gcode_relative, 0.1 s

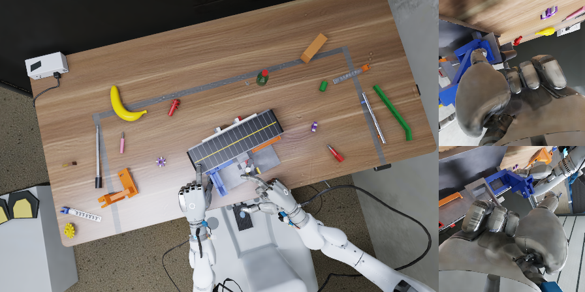R 331 31 144, 32 88 -34, -94 25 -24, 95, tips -76 -113 229, -77 -227 226, -28 -145 132, -7 -147 129, 13 -153 122. L 435 144 78, 68 -18 -71, 72 33 61, 53, tips -72 137 219, -73 201 221, -33 152 123, -12 154 120, 8 159 113. Camera 404 98 1133, 10 -3 -99, -28 -96 0

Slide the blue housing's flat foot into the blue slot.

T2 G91 G1 X1.0 Y-5.8 Z-0.3 A0.0 B0.0 C0.0 S54.8
